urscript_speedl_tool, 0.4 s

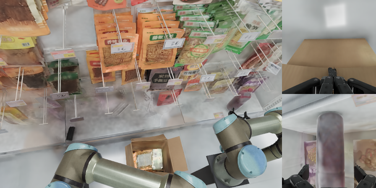R 840 1276 622, 32 18 93, -94 0 33, 87. L 207 1359 152, -1 88 47, -100 0 -4, 1. Camera 1561, 8 87 49, 100 -9 0

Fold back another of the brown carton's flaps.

speedl(in_tool([0.000, 0.000, 0.000, 0.00, 0.00, 0.00]), a=5) # right
rq_move(0) # right
speedl(in_tool([-0.005, -0.004, -0.146, 0.01, 0.02, 0.04]), a=5) # left
rq_move(255) # left
